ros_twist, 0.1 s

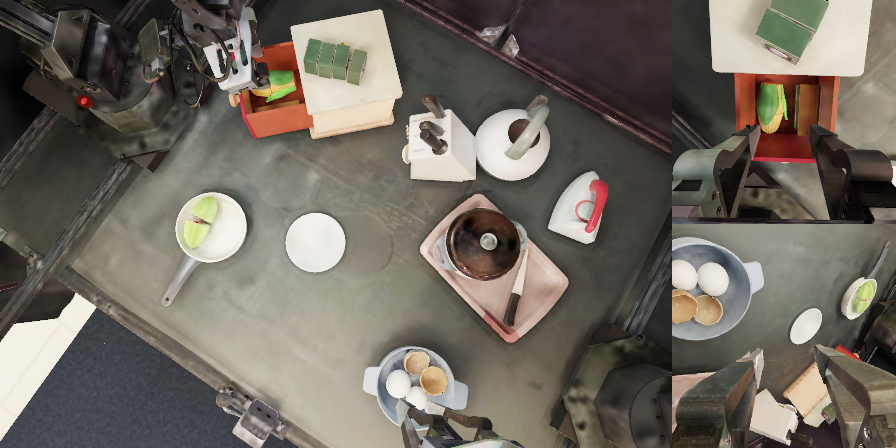R -161 -151 186, 0 57 -82, -27 79 55, 41. L 123 278 132, 14 -11 -98, -70 -72 -2, 46. Camera -101 1 726, 14 9 -99, 53 -84 0

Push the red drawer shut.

right_twist: {linear: {x: 0.000, y: 0.000, z: 0.000}, angular: {x: 0.00, y: 0.00, z: 0.00}}
right_gripper: {position: 0.042}
left_twist: {linear: {x: 0.003, y: -0.001, z: -0.004}, angular: {x: 0.00, y: 0.00, z: 0.00}}
left_gripper: {position: 0.046}
